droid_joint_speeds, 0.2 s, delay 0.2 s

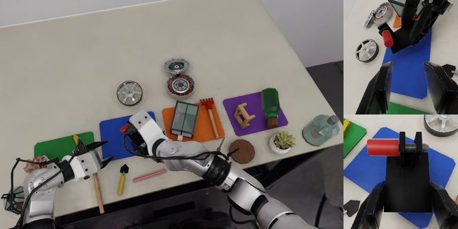R joints -50 -2 37 20 47 47 -24, 372 88 51, 67 44 -60, 54 -84 -2, 56. L joints -25 54 -14 30 -17 -30 -62, 330 180 95, 46 -75 -47, -84 -20 -50, 37. Camera 68 60 712, 47 -10 -88, -20 -98 0

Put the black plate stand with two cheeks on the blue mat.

[-0.08, 0.28, -0.11, 0.42, -0.06, -0.17, -0.29, 0.82, -0.36, 0.05, -0.16, 0.28, 0.44, -0.37, -0.13, 0.48]
